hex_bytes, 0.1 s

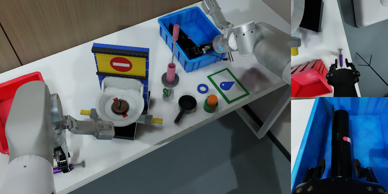R 185 776 741, -39 73 56, 86 8 50, 53. L -215 780 317, 1 100 -2, 24 -2 -97, 34. Camera 830, 0 83 56, 100 0 0

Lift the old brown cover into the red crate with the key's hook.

7FF8057FF8008008003D18037FE802800800800854
